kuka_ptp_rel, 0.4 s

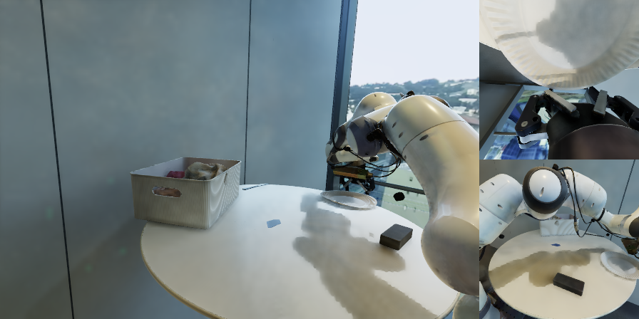R joints -33 48 -28 -71 11 130 33, 472 -663 3, 0 -31 -95, 100 1 -1, 87. Camera 35 477 339, 74 -65 -16, -66 -75 3

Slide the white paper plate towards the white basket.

PTP_REL {A1 7.27, A2 -7.38, A3 -2.58, A4 -12.81, A5 -2.77, A6 4.62, A7 3.69}
